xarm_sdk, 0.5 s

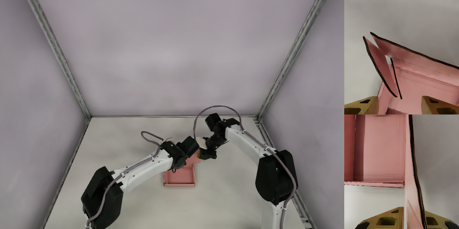R 375 -102 120, -2 46 -89, 100 1 -2, 1. L 340 40 139, 50 13 -85, 29 -96 2, 34. Camera -73 42 861, 70 -2 -71, -1 -100 1
right.set_servo_cartesian([374.6, -102.1, 120.1, -178.7, -27.2, 89.8])
right.set_gripper_position(13)
left.set_servo_cartesian([339.6, 40.3, 139.0, 178.6, -31.2, 17.4])
left.set_gripper_position(309)

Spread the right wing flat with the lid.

right.set_servo_cartesian([374.6, -102.2, 120.0, -178.8, -27.1, 89.8])
right.set_gripper_position(0)
left.set_servo_cartesian([347.4, 44.2, 113.7, 180.4, -30.2, 15.8])
left.set_gripper_position(315)
